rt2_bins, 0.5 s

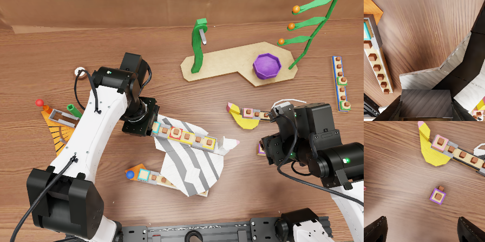R 224 -201 212, 43 14 -89, 30 -95 0, 63. L 292 121 166, -9 -25 -96, 95 -31 -1, 38. Camera 44 46 888, 34 -2 -94, -6 -100 0

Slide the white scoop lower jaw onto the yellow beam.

0 126 100 127 132 121 94 83 168 107 128 127 130 97 255
